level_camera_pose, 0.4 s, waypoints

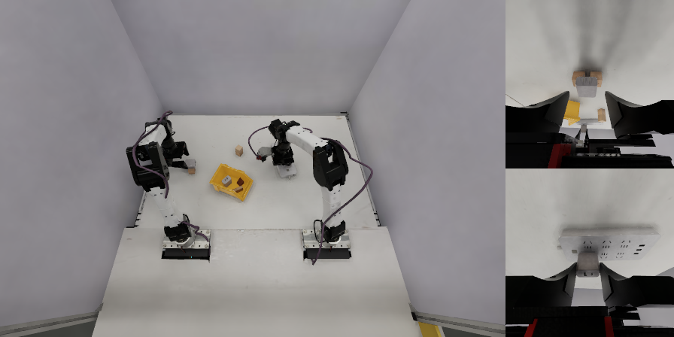R 176 897 559, -2 100 2, -21 -2 98, 48. L -341 895 555, 0 100 -2, -9 2 100, 79. Camera 974, 0 87 49, 100 0 0
R544724390498600502479498598048 L415724389500600498491502600079

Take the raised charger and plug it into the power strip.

R545726390495600500478499597004 L414729388500600499491501600080
